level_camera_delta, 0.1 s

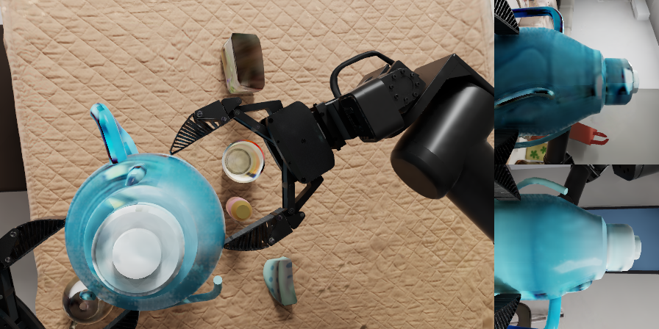R 11 485 -42, -87 0 -49, -49 0 87, 104. L -65 483 -92, 79 -1 61, 61 0 -79, 105. Camera 856, 15 99 0, 99 -15 0

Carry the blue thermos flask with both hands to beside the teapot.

R470509491500493503484 L482515497501497500483
